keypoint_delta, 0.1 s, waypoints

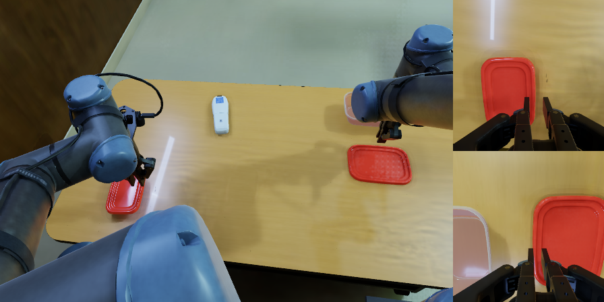R 379 708 545, 1 100 0, -14 0 -99, 12. L -272 682 417, 0 100 1, 100 0 -4, 20. Camera 760, -5 81 59, 100 7 0

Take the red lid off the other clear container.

R502500500497500505496500496 L498524499497500499497499498
